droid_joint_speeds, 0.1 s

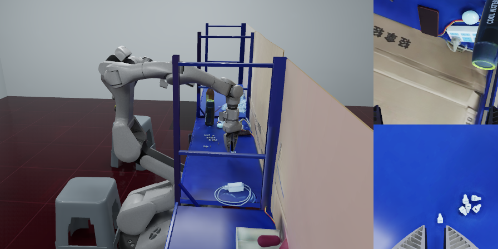R joints 18 -10 -133 -56 34 3 66, 601 -82 45, 0 0 -100, 80 61 0, 20. L joints 115 13 -82 -166 34 -68 -62, 350 341 305, 92 1 -38, -14 94 -32, 119. Camera 550 -1761 798, -11 93 -34, 99 11 0

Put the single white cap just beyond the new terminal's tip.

[0.03, -0.01, -0.01, -0.10, 0.02, -0.09, -0.03, 0.82, 0.00, 0.00, 0.00, 0.00, 0.00, 0.00, 0.00, 0.01]
